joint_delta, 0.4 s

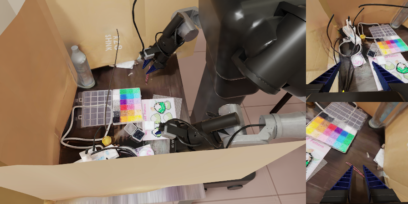R joints 28 -22 23 -138 4 60 -97, 252 -195 66, 61 10 -79, 44 -87 23, 32. L joints 49 18 -12 -140 11 28 94, 239 216 110, 79 -14 -60, -16 -99 1, 103. Camera 275 509 827, -5 -56 -83, -100 9 0

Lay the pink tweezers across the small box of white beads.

R477491517508510523505501
